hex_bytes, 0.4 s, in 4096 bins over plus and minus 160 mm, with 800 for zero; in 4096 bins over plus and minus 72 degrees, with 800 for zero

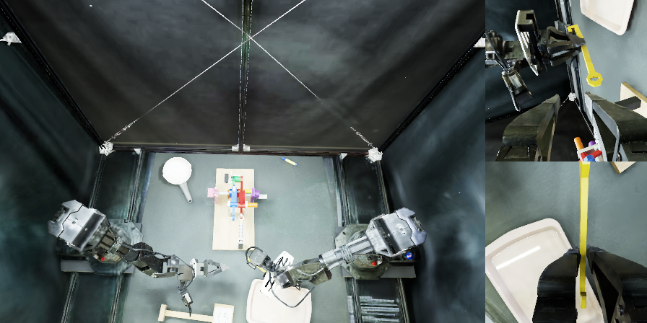R 118 1170 123, -25 96 14, 56 3 83, 5. L -32 1104 136, 97 25 0, -25 96 13, 27. Camera 1249, 2 90 43, 100 -2 0

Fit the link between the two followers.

A166097317B387CB4EFFF800800800800800800898
